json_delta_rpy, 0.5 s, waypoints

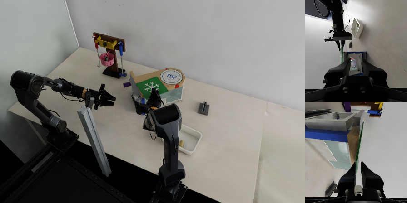R 364 -71 173, 95 28 -14, 10 13 99, 11. L 236 118 159, 37 -84 -39, -29 29 -91, 29. Camera -352 -370 993, 60 27 -75, 41 -91 0

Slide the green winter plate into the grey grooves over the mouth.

{"right": {"position": {"x": 1.1, "y": -0.1, "z": 18.1}, "rotation": {"roll": 0.1, "pitch": 0.1, "yaw": 0.0}, "grip": 0.00}, "left": {"position": {"x": 0.0, "y": 0.0, "z": -0.3}, "grip": 0.30}}
